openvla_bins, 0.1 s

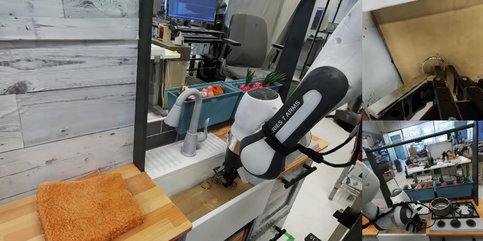R 150 200 754, -11 77 63, -90 19 -39, 14. Camera 519, 13 -89 -44

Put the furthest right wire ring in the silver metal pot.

128 128 128 128 128 128 41
